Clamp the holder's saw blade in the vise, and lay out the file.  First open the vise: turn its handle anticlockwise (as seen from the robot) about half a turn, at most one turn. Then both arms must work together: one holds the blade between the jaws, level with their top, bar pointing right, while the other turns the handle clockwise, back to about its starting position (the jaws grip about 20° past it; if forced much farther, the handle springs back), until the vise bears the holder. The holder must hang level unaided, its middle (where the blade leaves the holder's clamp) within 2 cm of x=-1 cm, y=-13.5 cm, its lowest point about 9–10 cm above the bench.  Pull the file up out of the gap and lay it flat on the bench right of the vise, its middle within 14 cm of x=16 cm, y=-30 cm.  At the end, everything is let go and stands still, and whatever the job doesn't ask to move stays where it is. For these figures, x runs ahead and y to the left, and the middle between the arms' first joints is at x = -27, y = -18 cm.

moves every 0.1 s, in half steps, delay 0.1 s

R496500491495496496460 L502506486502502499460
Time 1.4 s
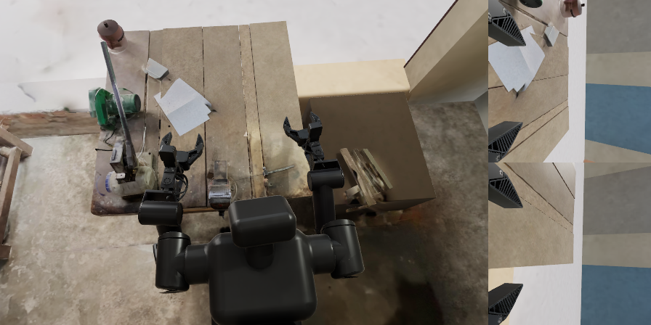C570 R556777411480525595598501520103e578775266 L444748375508527596600498492103e441776249

R491502482490492493460 L504512472503504500460
R482496461481480485460e570482519 L504536439503508500460
R473496445471472479469e589474538 L507550414504510499460e469448320
R480486440470470470484 L506572395500510500460e466414297
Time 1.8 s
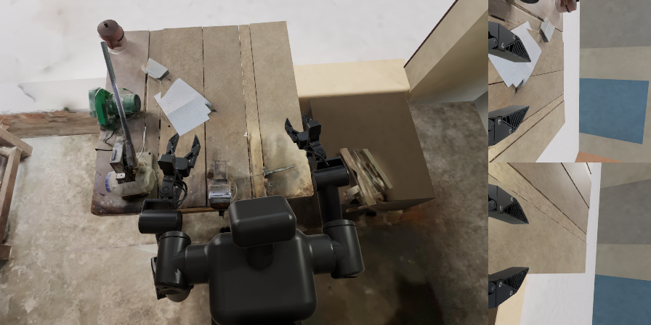C570 R553779404474539588595497530062e585773269 L446748367513521597599497487061e440772234

R470486437468468471492 L506582390497512502460
R471482439469466473500 L508586388496514501460
R471484439468466474500 L508582388498512497472e501374369
R475484441468468471500 L505578388498510497487e492376398
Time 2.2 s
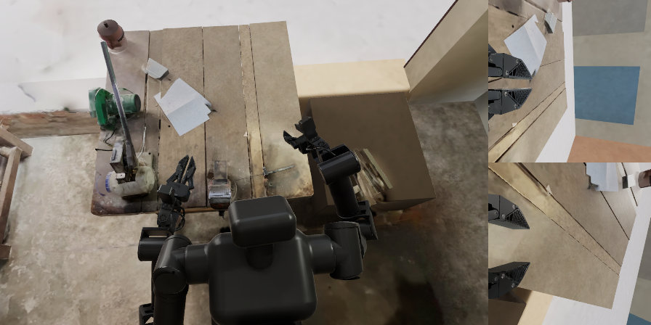C570 R546779389464565567584491553050e599763284 L448757347522515596597499478007e439754200

R486490435463466465500e605334624 L511580386499514498500
R489494420455462461500e589302630 L511574389500514500500
R496494410450460458500e562284634 L506570392500510497500e489428466
R508498411448460454500e529284627 L507568397502510496500e471446482
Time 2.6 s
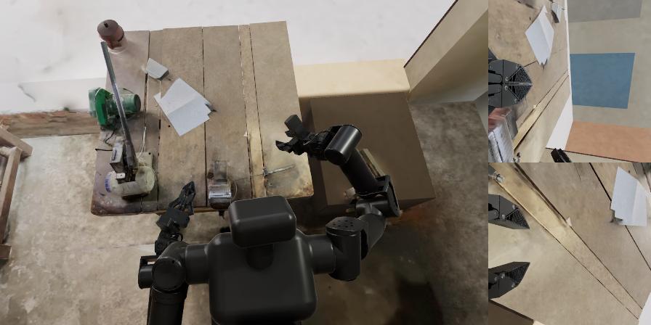C570 R537780378462581544569493572050e611743301 L450769325532510594595500468000e440735186

R517500424451464452500e491298613 L514574396502514499500
R516506442471456465500e487358568 L516578409503514500500
R509512456487448477500e501408527 L518584421504514499500e482524516
R496520455496440488500e516434501 L518586441503508498500e484538522
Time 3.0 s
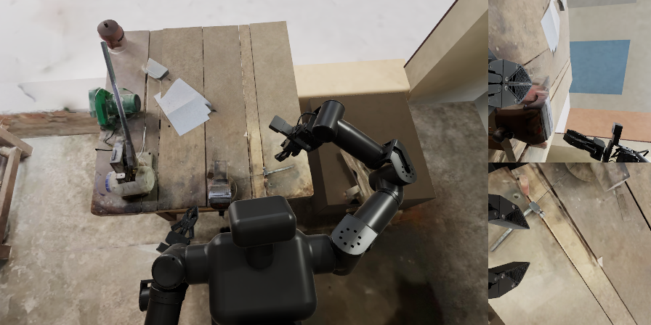C570 R536782364474596513545500589050e613716317 L453783305541506591591501459000e437731184

R490526450499436496500 L522588456
R493534448500436497500 L525586473
R495538451499442496500 L523588485
R493538458499446496500 L524588495e503564543
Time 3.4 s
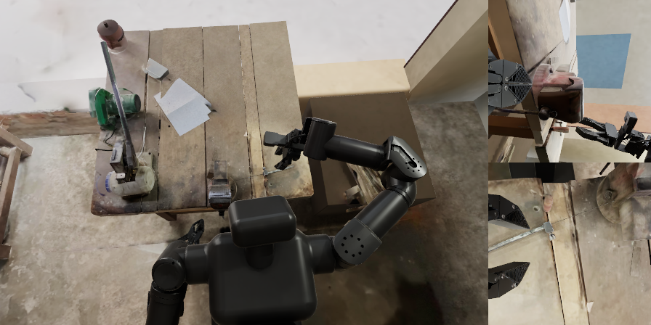C570 R533787356473596501502499600050e616707317 L457801296544506590590500456000e438740189

R494538462500448497500 L526588501e497566552
R497530472499462498500 L521566501
R500522480499478498500 L514546505
R501510494500490500500 L506522505
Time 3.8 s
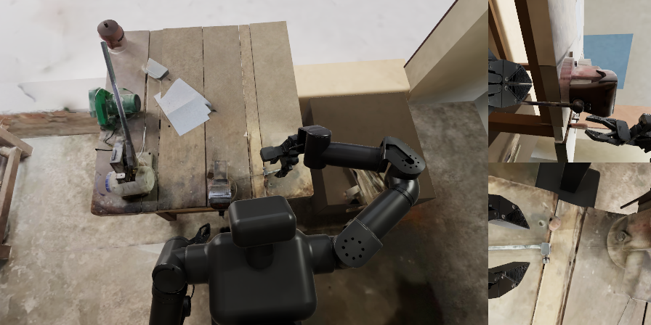C570 R531793349475597493470499596050e617705316 L461816295544506590590500456000e439751197

R500502497 L504506505e492504506
Le488498501
hold
hold
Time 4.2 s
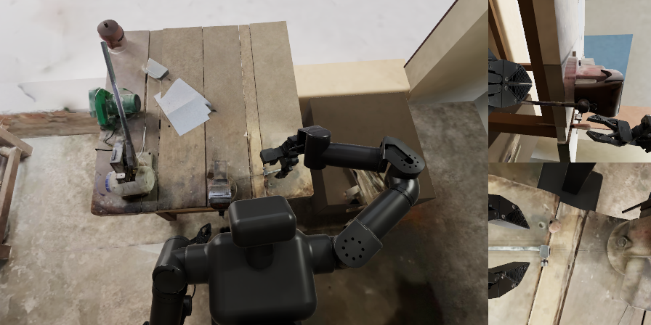C570 R531794348475597492468500595050e617705316 L462818295543505590590500457000e439753199

hold
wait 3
R501514504500502500486 L505502516
R500528510500504500486 L510504530
R498536504499502498489 L520504550
